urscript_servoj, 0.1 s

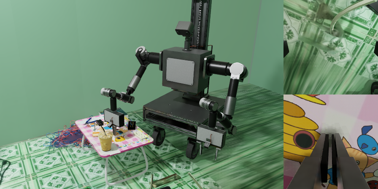R joints 141 -93 -99 -66 5 117 14, 625 -226 31, 0 -1 -100, -7 -100 1, 3. L joints -112 -87 103 -112 -9 130 -17, 545 418 71, 4 0 -100, 0 -100 0, 82. Torso joints 0. Base. Camera 1753 859 882, -75 -57 -34, -60 80 0
servoj([2.4659, -1.6238, -1.7248, -1.1512, 0.0916, 2.0470, 0.2489]) # right
rq_move(247) # right
servoj([-1.9583, -1.5204, 1.7957, -1.9483, -0.1542, 2.2715, -0.2998]) # left
rq_move(0) # left
set_torso([0.000])
set_base([0.000, 0.000, 0.0000])

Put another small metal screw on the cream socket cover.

servoj([2.4775, -1.6366, -1.7505, -1.1882, 0.1148, 2.0920, 0.1892]) # right
rq_move(255) # right
set_base([0.000, 0.000, -0.0001])
